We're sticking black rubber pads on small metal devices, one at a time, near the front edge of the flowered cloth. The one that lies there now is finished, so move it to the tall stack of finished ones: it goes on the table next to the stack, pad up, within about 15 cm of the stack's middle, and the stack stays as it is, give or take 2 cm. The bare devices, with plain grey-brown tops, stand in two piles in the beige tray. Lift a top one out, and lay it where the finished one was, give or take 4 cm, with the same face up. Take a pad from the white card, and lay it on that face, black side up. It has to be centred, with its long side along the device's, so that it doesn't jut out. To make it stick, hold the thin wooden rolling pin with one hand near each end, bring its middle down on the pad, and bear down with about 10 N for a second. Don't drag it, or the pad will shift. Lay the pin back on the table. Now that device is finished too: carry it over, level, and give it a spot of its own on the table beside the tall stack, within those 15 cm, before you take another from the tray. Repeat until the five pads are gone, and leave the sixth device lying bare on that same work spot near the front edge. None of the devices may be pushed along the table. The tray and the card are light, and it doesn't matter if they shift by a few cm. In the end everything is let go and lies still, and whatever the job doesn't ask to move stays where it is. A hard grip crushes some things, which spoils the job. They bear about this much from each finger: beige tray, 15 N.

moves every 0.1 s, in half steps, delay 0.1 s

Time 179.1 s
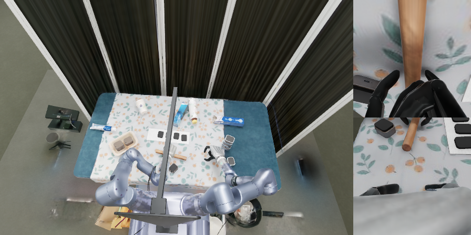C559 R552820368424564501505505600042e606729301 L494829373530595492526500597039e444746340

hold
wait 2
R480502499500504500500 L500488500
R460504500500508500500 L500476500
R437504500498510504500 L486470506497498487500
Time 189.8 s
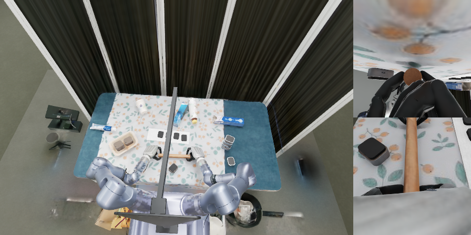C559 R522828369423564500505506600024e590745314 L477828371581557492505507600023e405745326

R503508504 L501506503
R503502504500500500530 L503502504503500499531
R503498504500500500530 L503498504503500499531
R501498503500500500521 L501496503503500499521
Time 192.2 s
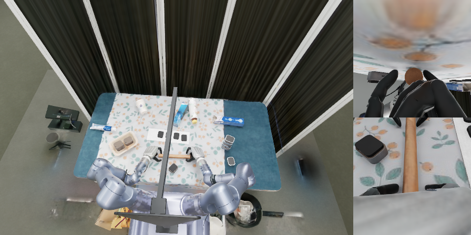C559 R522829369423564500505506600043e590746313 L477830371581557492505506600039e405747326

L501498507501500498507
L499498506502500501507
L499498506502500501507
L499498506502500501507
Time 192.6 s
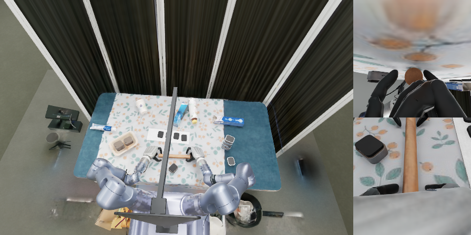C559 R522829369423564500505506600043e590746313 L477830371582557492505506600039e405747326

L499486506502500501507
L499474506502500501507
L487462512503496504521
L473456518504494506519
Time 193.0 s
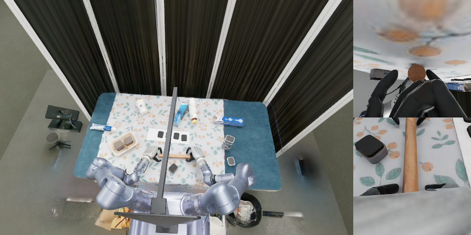C559 R522829369423564500505506600043e590745314 L477828370581558491506507600048e404745326

R500490500 L453460521502490510510
R502478501 L441466524502486514500
R498468499504494496500 L436470526501486516500
R492466494506490492500 L434474525502486514500
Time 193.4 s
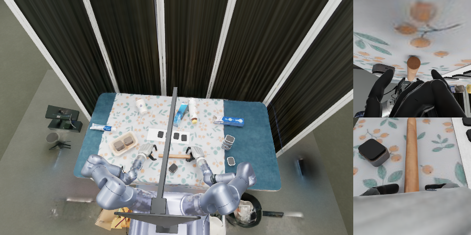C559 R522826369424565500504505600043e590744314 L467822371576565495498509600059e400739328

R483472485506482487523 L431476526503486517500
R480482481506476483523 L432478524503486517500
R479488480509474482512 L434476525501486516500
R478492478509476482505 L434476525501486516500
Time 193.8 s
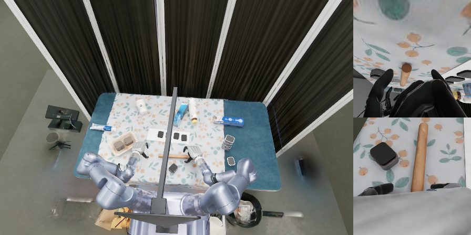C559 R518821366431572493490500600062e590740318 L453819374568573501488510599059e397733329

R478494478509476482500 L434474525503486517500
R477494479509474482500 L433476522503488517500
R477496479509474482500 L434476525503488517500
R477496479509474482500 L434476525503486517500
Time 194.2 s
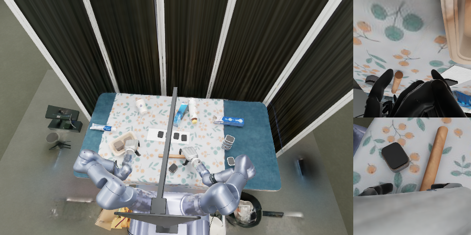C559 R513820362444582487471496596063e588738322 L440816377558581505479509597059e395727330

R477500479509474482500 L435476523503486517500
R475500478509476482500 L433476522501488516500
R475502478507476481500 L434476525501488516500
R473502478506474483500 L434476525503488517500
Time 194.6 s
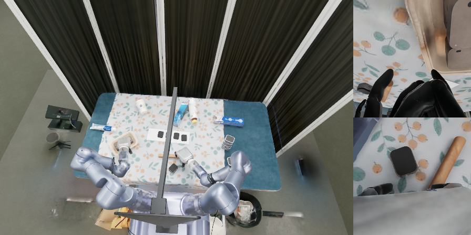C559 R508819358459590484453495588063e583736327 L426813379547588508469508595059e394722331

R476504477508474484500 L435476523503486517500
R477506475509474482500 L432474524502486519500
R478510478506476483500 L438476525503488517500
R479510483504480487500 L446478522502490514500
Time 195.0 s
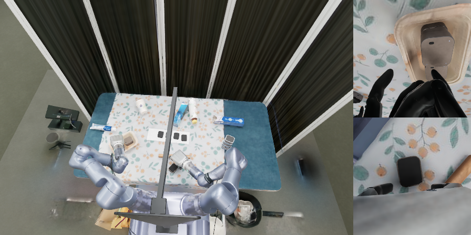C559 R503820353474595483437496578063e578735332 L412810382535593510460505591059e394718332

R485510486505484489500 L460482518502492510500
R490516488504490491500 L469484518504494509500
R493520492504492493500 L474488516503496508500
R496518494503494495500 L477490515503496508500
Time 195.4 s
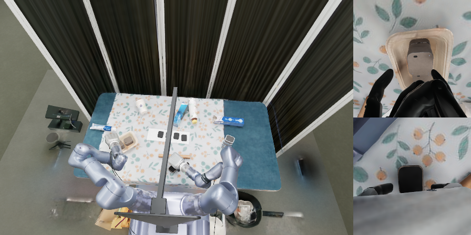C559 R500822351483597484429499571063e573735334 L404809383528595511454503589059e394716333

R496514496502494496500 L482490513504496506500
R496510496 L487490512
R499510497 L495494511
R501514498 L497496510
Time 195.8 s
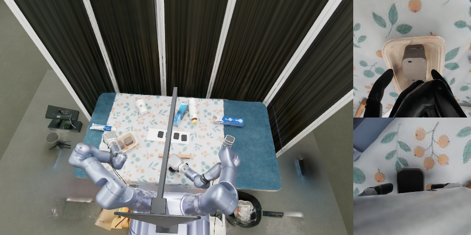C559 R499825350485598485427499569063e571737334 L401809384525596512452501588060e394716333

R501516498 L498498508
R501516498 L500498509
R501510498 L498496508
R501506498498498499495 L500494509
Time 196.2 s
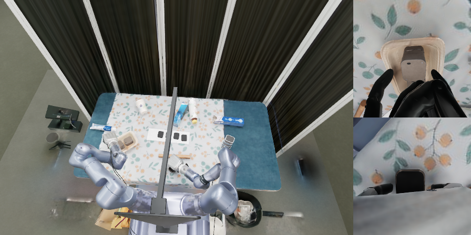C559 R499827350485598485427499568063e571738333 L400810384525596512452501588060e394717333

R501502498498498499495 L500492509
R503502499500500500491 L500492509
R502500501500500500491 L500492509
R503502499500500500491 L501492507
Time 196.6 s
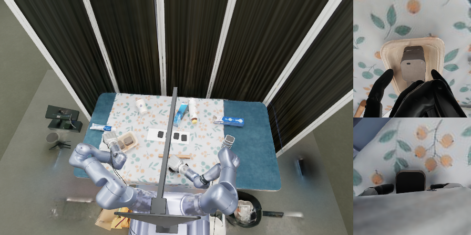C559 R499828350486598485427500568058e570738333 L400810384525596512452501588060e394717333

R502500501500500500491 L500494504
R502500501500500500491 L501496503
R502500501500500500491
R500500500500500500491
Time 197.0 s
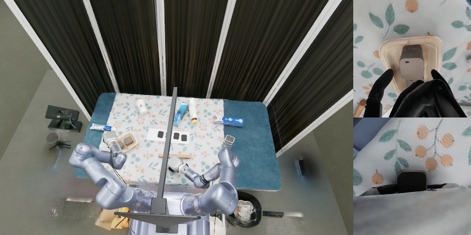C559 R499828350486598485427500568046e571738333 L400809385524596513452500588060e394717333

R500500500500500500495
R500500500500500500495
R500500500500500500495
R500500500500500500505
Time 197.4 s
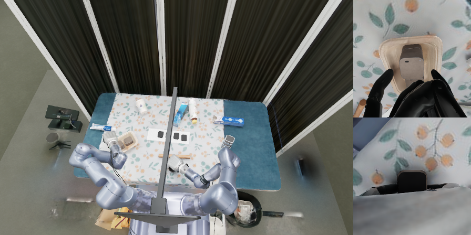C559 R499828350486598485427500568046e571738333 L400809385524596513452500588060e394717333

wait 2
R500488500500500500490
R500478500
R516474504500504500490
R535478506
R556484508501508498490
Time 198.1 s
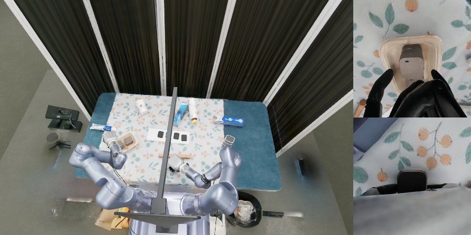C559 R501824350485598484427500569046e573735334 L400809385524596513452500588060e394717333

R564490505503508499490
R569494505500510500490
R570494508500510500490
R568494507501508498490
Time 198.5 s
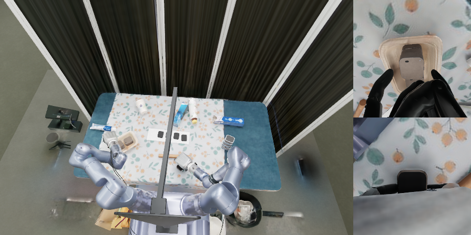C559 R514822351484598485432500573046e582731331 L400809385524596513452500588060e394717333

R567496505501508498490
R567494505500508500490
R569494505500508500490
R570496508501508498490
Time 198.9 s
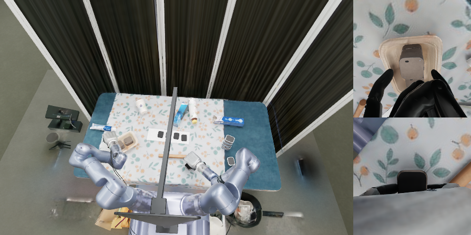C559 R528821352483598486437500578046e590726326 L400809385524596513452500588060e394717333

R568496507501508498490
R568496507501508498490
R569496505501508498490
R569496505501508498490
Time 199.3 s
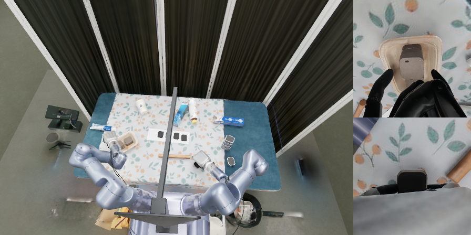C559 R542820354483598487442500582046e596721322 L400809385524596513452500588060e394717333

R569496505500506500490
R571496506502506501490
R572496507502508496490
R570496508502508496490
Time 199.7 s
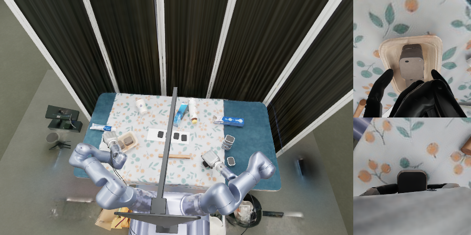C559 R556819355482598488447500585046e601716317 L400809385524596513452500588060e394717333

R567494509503508499490
R571494506501508498490
R570494508501508498490
R570494508501508498490
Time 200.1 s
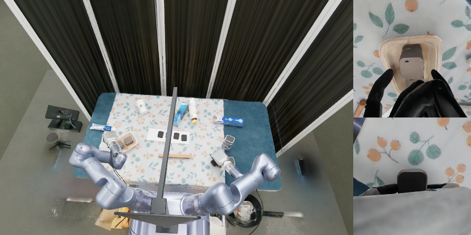C559 R570819356481598489453500588046e603713314 L400809385524596513452500588060e394717333

R568494507501508498490
R569494510503508499490
R569494510503508499490
R569494510501508498490
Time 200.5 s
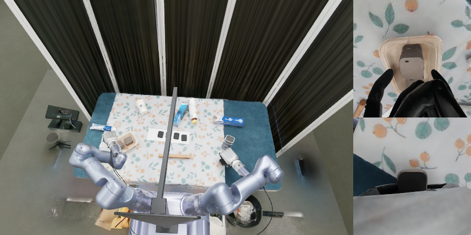C559 R585818357481598491458500591046e605711311 L400809385524596513452500588060e394717333

R567494514501508498490
R566494520501508498490
R565494522503506499490
R562496529503506499490
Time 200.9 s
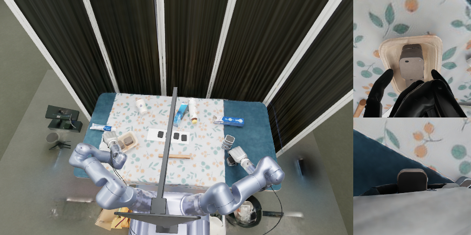C559 R598817360480598492465500594046e606711310 L400809385524596513452500588060e394717333

R558498531501506498490
R549512531501506498490
R540522527501504498490
R525524517500504500490
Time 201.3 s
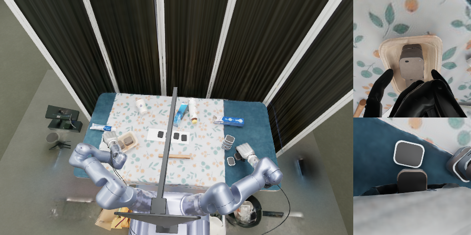C559 R610818366480598494469500595046e605715310 L400809385524596513452500588060e394717333

R514524512
R504526504
R502524501
R501520503
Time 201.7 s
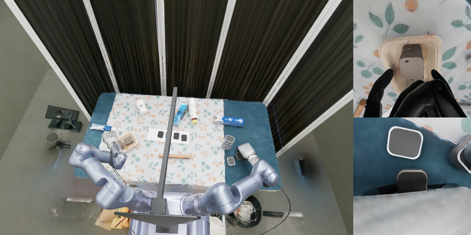C559 R613823368480598494471500596046e604722310 L400809385524596513452500588060e394717333

R501514503
R500512500
R500514500
R497514501
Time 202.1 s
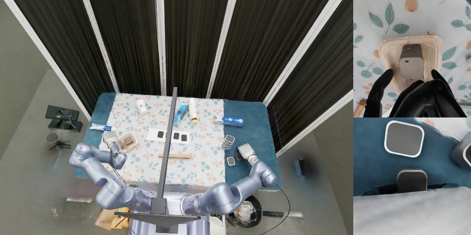C559 R614826369480598494471500596046e604725309 L400809385524596513452500588060e394717333

R497514501
R498510499500500500521
R498504499500500500521
R497500501500500500511
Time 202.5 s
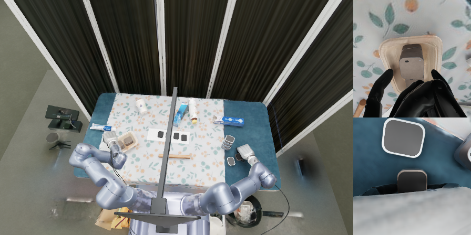C559 R614828369480598494471500596051e603728309 L400809385524596513452500588060e394717333

R497500501500500500505
hold
hold
hold
